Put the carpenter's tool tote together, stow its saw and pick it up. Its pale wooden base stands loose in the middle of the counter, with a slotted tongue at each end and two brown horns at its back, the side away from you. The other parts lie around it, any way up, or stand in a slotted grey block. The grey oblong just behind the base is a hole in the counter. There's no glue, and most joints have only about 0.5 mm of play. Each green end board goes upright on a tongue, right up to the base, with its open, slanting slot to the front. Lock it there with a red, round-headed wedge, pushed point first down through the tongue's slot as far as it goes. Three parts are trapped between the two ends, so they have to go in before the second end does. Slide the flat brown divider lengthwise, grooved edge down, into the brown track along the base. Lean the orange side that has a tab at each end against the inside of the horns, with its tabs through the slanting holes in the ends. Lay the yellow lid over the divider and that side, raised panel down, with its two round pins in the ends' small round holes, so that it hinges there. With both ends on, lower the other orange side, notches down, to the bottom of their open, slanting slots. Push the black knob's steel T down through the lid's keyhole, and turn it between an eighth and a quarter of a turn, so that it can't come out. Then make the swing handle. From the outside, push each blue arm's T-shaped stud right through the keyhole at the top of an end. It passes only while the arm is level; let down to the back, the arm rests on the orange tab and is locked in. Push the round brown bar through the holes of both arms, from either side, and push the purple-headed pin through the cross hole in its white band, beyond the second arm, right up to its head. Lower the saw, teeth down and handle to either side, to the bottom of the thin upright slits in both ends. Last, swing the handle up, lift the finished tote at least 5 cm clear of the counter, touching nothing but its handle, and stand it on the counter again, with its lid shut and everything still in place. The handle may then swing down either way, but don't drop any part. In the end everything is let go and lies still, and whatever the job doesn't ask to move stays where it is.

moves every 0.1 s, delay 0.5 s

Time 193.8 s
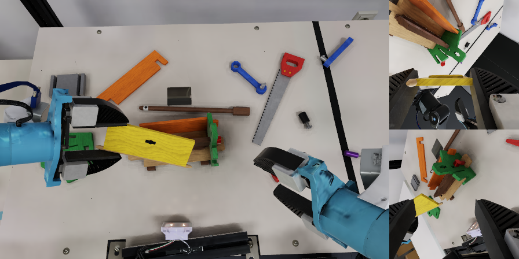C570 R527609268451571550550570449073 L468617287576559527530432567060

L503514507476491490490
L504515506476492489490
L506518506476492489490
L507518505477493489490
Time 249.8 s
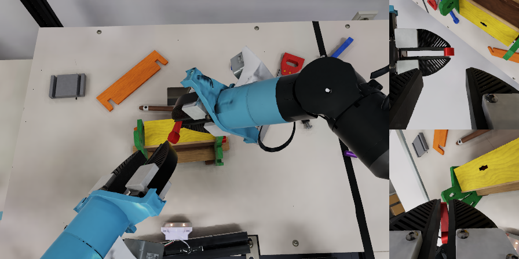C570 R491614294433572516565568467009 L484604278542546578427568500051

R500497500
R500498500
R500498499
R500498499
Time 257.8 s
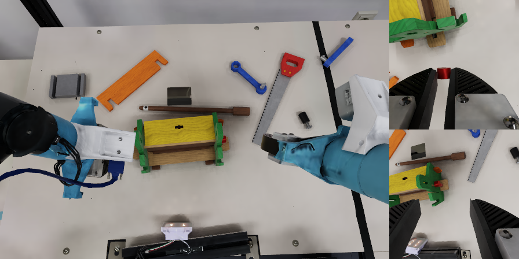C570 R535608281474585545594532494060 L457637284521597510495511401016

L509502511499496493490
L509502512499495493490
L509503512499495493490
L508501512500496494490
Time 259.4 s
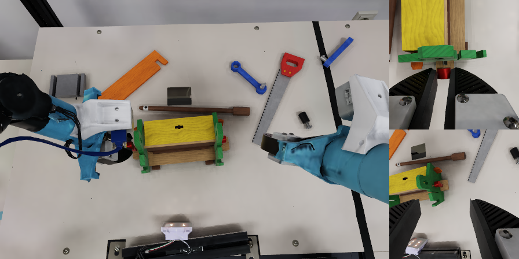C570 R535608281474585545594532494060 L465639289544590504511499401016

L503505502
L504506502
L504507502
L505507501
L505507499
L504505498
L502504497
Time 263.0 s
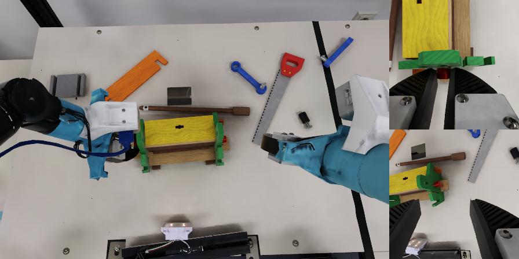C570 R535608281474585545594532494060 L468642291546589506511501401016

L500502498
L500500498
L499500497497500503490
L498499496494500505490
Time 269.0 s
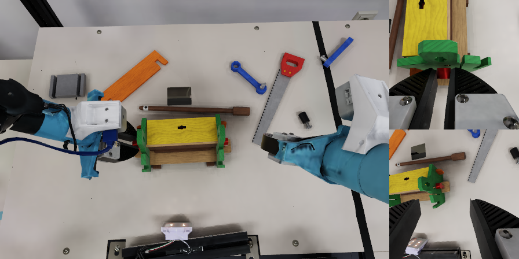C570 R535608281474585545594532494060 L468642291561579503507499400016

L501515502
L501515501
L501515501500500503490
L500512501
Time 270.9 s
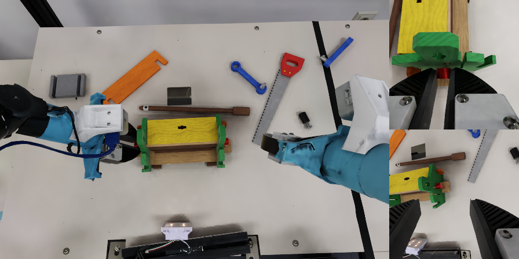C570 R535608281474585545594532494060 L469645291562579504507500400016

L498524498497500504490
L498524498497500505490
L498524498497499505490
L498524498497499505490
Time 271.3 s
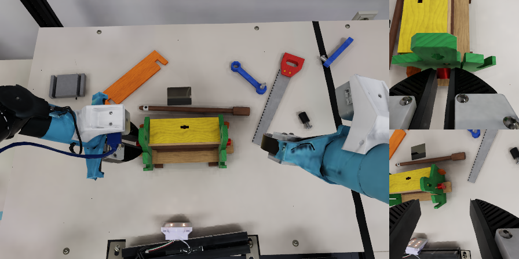C570 R535608281474585545594532494060 L470645292562578505507501400016

L498524498497500505490
L498524498497500505490
L498523498497500505518
L498523498497500505518
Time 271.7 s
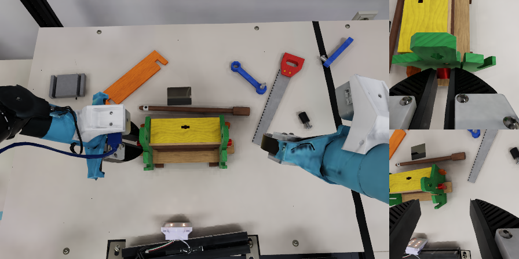C570 R535608281474585545594532494060 L470645292563578505507501400016

L498523497497500505514
L497513498499500503500
L498506500
L498502501
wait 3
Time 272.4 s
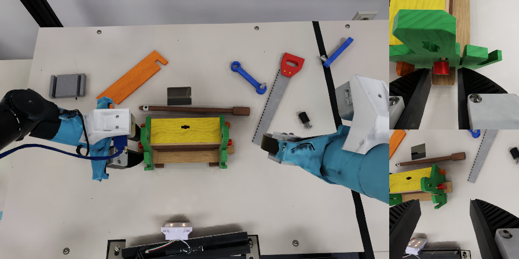C570 R535608281474585545594532494060 L470651291560580503507499400032

L494490500
L487481500
L485477499
L487474500
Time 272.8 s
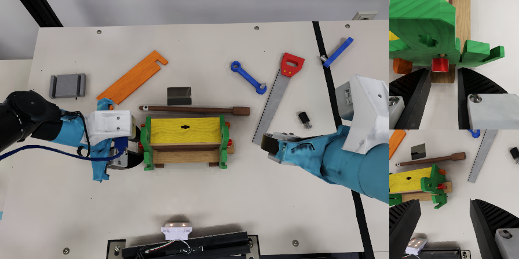C570 R535608281474585545594532494060 L469652291559581504507499400032

L493481500
L497487500
L499492500
L500493501
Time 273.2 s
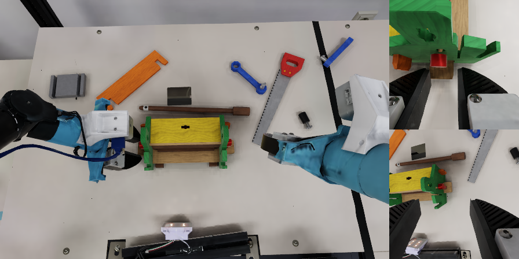C570 R535608281474585545594532494060 L467650291558581503506499400032

L500494501
L500496501
L500498501
hold
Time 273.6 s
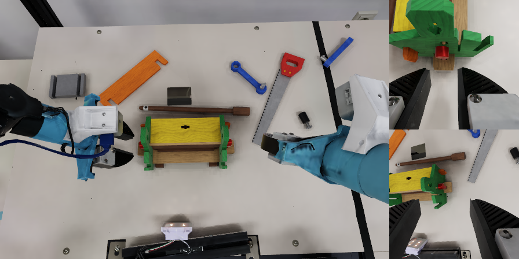C570 R535608281474585545594532494060 L465646291558581503507499400032

hold
hold
hold
hold
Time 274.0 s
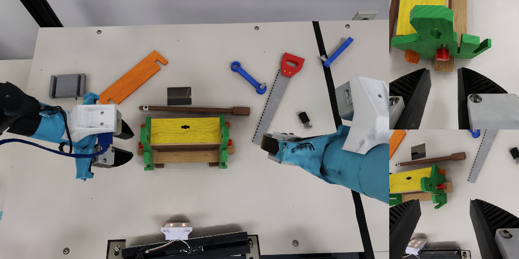C570 R535608281474585545594532494060 L465645291559581503506499400032

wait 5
L494491499
L487481499
L485478499
L487480498
L484487508496494504500
L480491519493488508500
L480499529492483511540
L482508533491480512540
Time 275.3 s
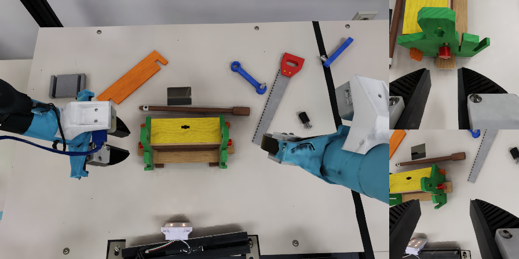C570 R535608281474585545594532494060 L462641291559580504507500400032

L485514535491479512537
L489515537492479511517
L491515540495478511507
L492514541496478511500
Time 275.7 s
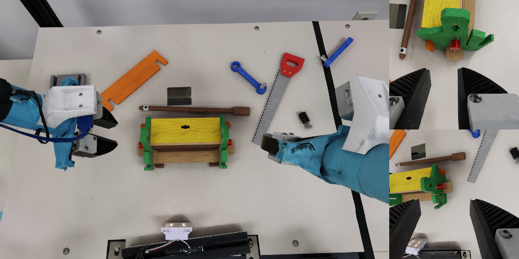C570 R535608281474585545594532494060 L457636295555583506514498401038

L494513541498478510500
L495512538500480508500
L497511531501484507500
L498511526501487505500
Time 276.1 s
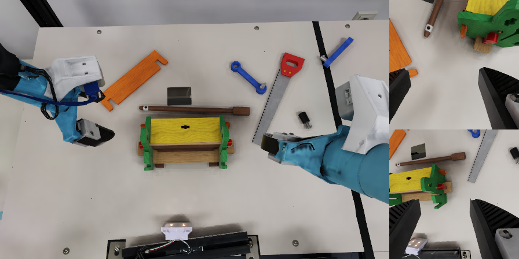C570 R535608281474585545594532494060 L452639307543590508537491408081

L500511521502490504500
L501511518502492503500
L501510516502494503500
L501509515502496502500
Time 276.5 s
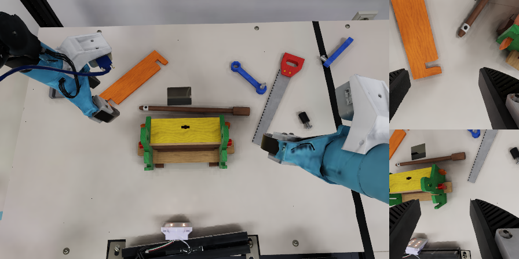C570 R535608281474585545594532494060 L449642318530594513558493419082

L501508514502496502500
L502507513502496502500
L502507513502496502500
L502506512502497502500
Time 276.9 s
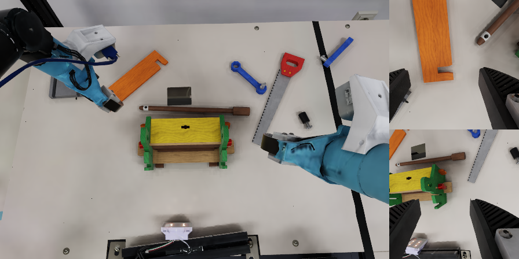C570 R535608281474585545594532494060 L448645324524596516568495426082

L502505509
L502504507
L502503506
L502502505
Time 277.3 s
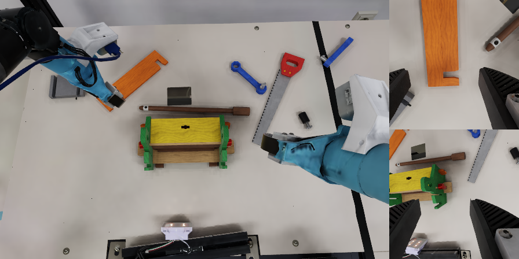C570 R535608281474585545594532494060 L448647327522596517571497430082

L502502505
L502502505
L502502504
L501502503
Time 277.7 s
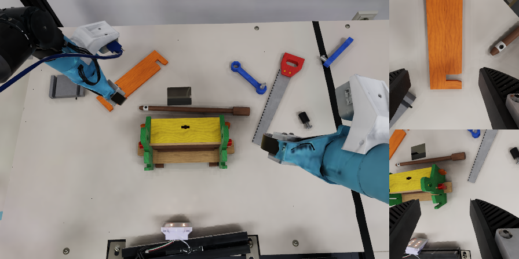C570 R535608281474585545594532494060 L448648328520596518573497432082

hold
hold
hold
hold
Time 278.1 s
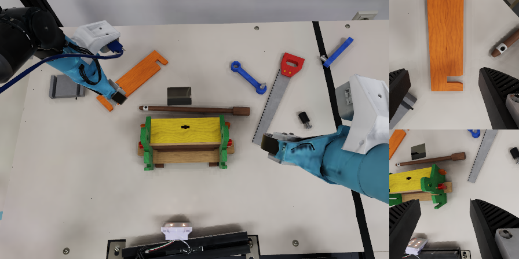C570 R535608281474585545594532494060 L448648329520596519573498432082

L502508501500500499493
L504515503500500499493
L505516503500500499495
L505517500
L505516498
L505515498
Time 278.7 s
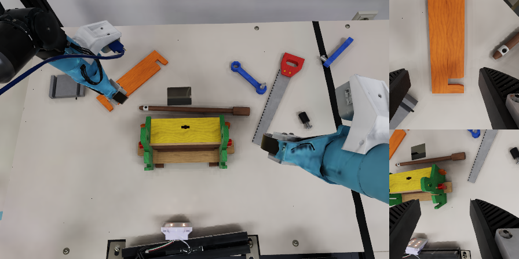C570 R535608281474585545594532494060 L448649330520596520573499431081

L505513498
L504512498
L504511498
L504512498
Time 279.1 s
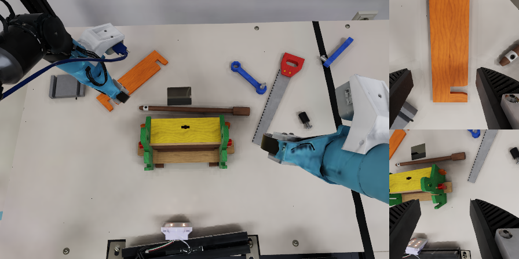C570 R535608281474585545594532494060 L449653332519596521573500432075

L504511497
L504508496
L503505496
L503503496
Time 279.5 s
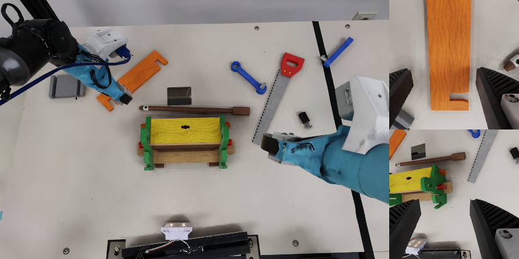C570 R535608281474585545594532494060 L449656332519596521573500432075

L502503496
L502502496499501499460
L501502497499501500460
L500502496499500500474
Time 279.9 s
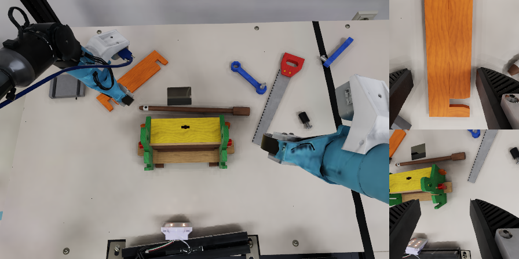C570 R535608281474585545594532494060 L450659333519596521573500432075

L500502496499500500485
L500502497499500500485
L500502497499500500485
L500502497
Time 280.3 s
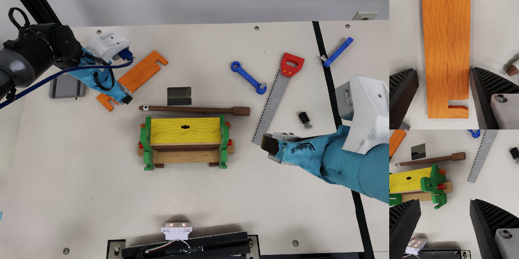C570 R535608281474585545594532494060 L450659333520596521573500431057

L500502497
L500501497
L500501497
L500501498
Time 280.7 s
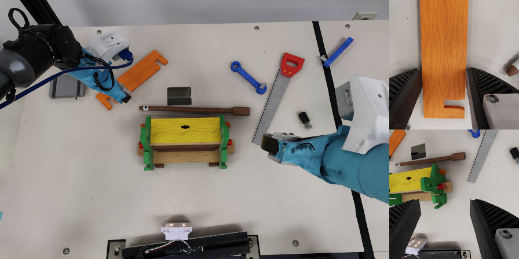C570 R535608281474585545594532494060 L450659333521596521573500431052

L500501498
hold
R491491507504493499500 L500486499
R482482515507485497500 L500471499
R475473522511480496482 L500462500
R471469524512478497482 L500456505
R469469523513478497489 L492454518512502504490
R469468522513478497500 L485455528520505507490
R468468521514478497500 L480458534525507510490
R468469520514478497500 L479461538527509511490
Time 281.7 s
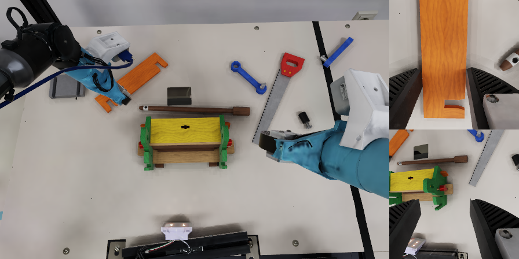C570 R533606284472584546595530503057 L451657330521596517572496431052

R467469519514478496500 L481463537527510512490
R467469519515478496500 L483462536527511512490
R466469518515479497500 L485460535527512512490
R466470517515479497500 L487457534528513512490
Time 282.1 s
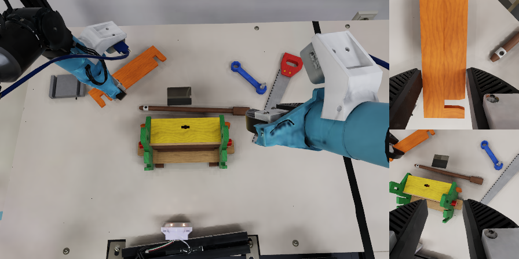C570 R525598292465581548593523529043 L449648331518596521571503429052

R465471517515479497500 L490455533528513512490
R464472516516479497500 L493453531527513512490
R461478518516480497500 L496452529526513512490
R458482519515481498500 L498451526526514511490
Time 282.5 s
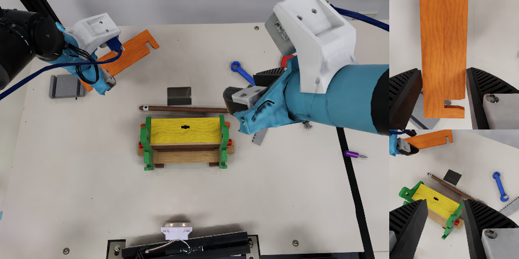C570 R515590298458576549584512553043 L444642338511591540561526425052

R467487515511486499500 L500457522521511508490
R480490508507492500500 L502455520521511508490
R490491502504497501500 L504452519523512509490
R495490499502499502500 L507448518525515511490
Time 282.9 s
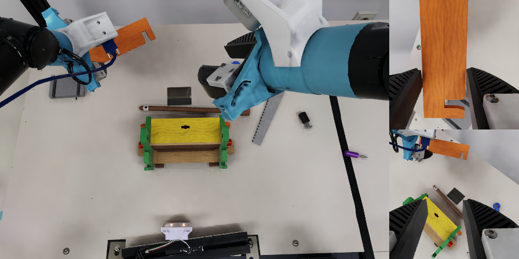C570 R505584305450571550570499572043 L440635344507582557545548425052

R496490499502499502500 L510445517526516511490
R497491499 L514444514526517511490
R497492499 L516444511526517510490
R497493499 L519444507526518510490
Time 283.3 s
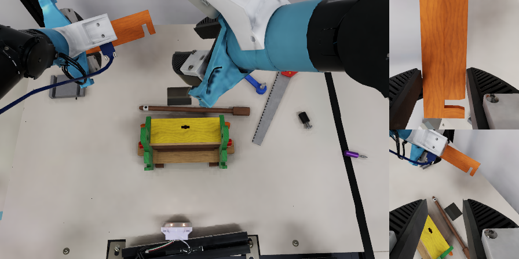C570 R496582310445568549559490580043 L440628348507573568531563429052

R497494499 L521444505525518510490
R498496499 L524444501525518510490
L526445498525519509490
L528445493525519509490
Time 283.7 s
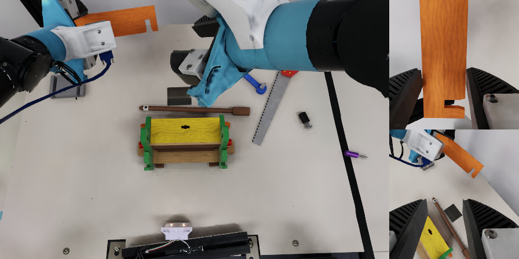C570 R496582310444567549558489581043 L443620351511560579512578439052

L529447490524520509490
L531448486524520508490
L533449483524520508490
L534451478523521507490
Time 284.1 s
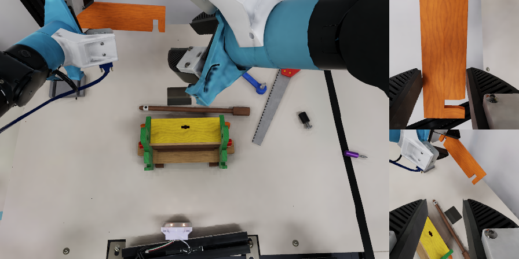C570 R495580310443566549558489581043 L449611350521546586493589454052

L535452475523521507490
L535454471523521507490
L535456467523521506490
L526463476518516503490
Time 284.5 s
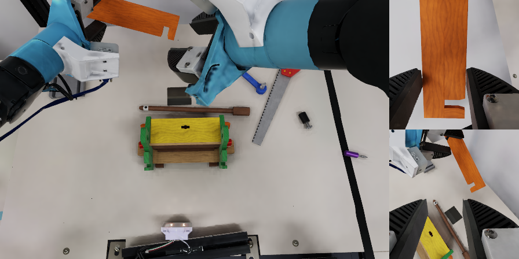C570 R495580310443566549558489581043 L457603346534533588475593474052

L524465475517515503490
L523467475516515503490
L523468473516515503490
L521469475515514502490
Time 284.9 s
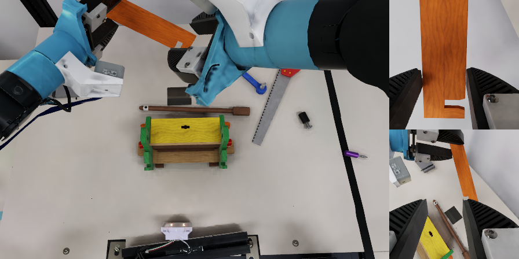C570 R495580310443566549558489581043 L466595338550522584464593497052

L517471477513512501490
L515473480512510500490
L512474483511508500490
L511475486510507500490
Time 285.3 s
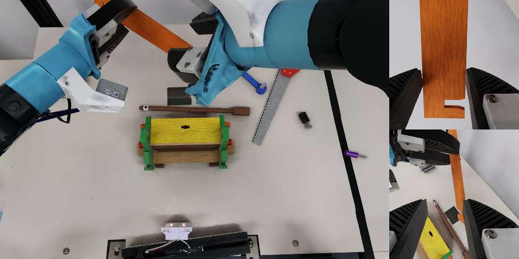C570 R495580310443566549558489581043 L473592331561516578460591513052

L510475487509507500490
L510476487509507499490
L510476486509507499490
L509477487508506499490
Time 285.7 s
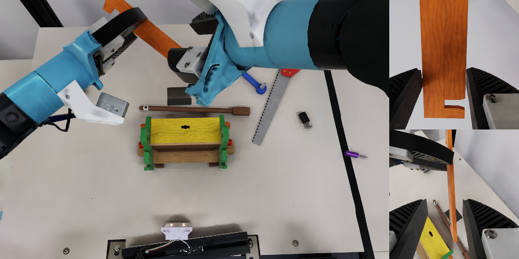C570 R495580310443566549558489581043 L477590325568512572460588523052

L507477490508505499490
L506477492507504499490
L505478494507504498490
L504478494506503498490
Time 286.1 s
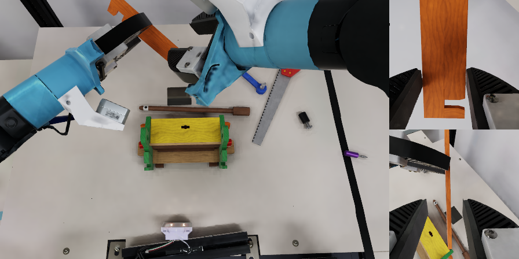C570 R495580310443566549558489581043 L479589322571511570459587528052

L504478495506503498490
L503479495506503498490
L503481496505503498490
L502485498504502498490
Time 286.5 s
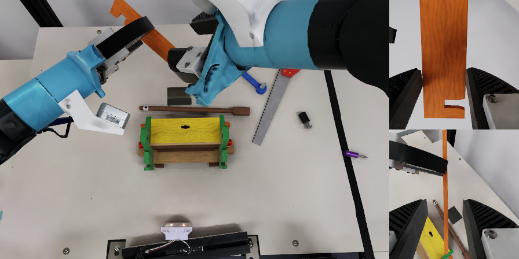C570 R495580310443566549558489581043 L480588321572510568460586530052

L500491500
L499496501
L499499502
hold
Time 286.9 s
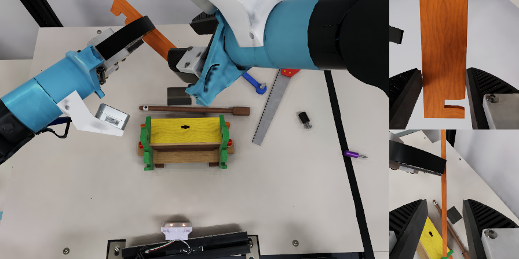C570 R495580310443566549558489581043 L481586319574508567461586534052

hold
hold
hold
R494506503500501500485
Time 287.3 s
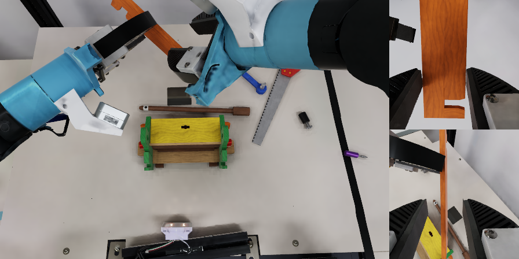C570 R495580310443566549558489581043 L482583319575505566462585537052

R489511505500502499485
R489513506500502499491
R491519508499502498500
R494522509498502498500
R495522509497502497500
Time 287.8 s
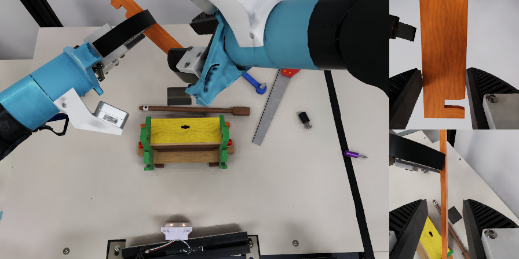C570 R495580310443566550558489581040 L482583319575505566463585537052

R495521508497501497500
R496520507497501498500
R496517507
R496517507
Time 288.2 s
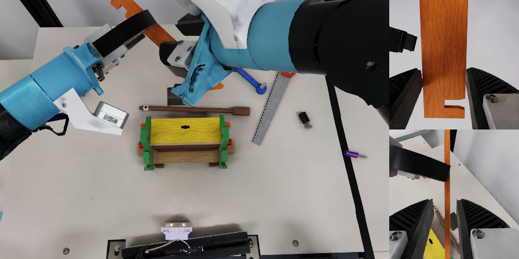C570 R491580310442563552558487580028 L482583319575505566463585537052

R496517505498501498500
R498516503498501498500
R499515502497501498500
R501514502497501497500
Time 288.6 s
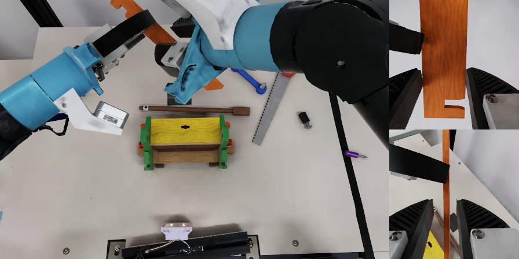C570 R489583312443564552559487580028 L482583319575505566463585537052

R502513502497501497500
R502513502498500497473
R502512502498500498473
R502510501498500498486
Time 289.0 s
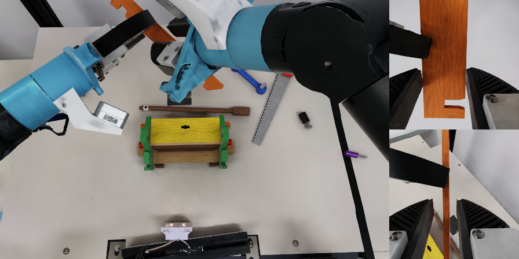C570 R488584313443563552559487580028 L482583319575505566463585537052

R501509500498500498494
R501509500498500498494
R501508500498500498494
R500507499
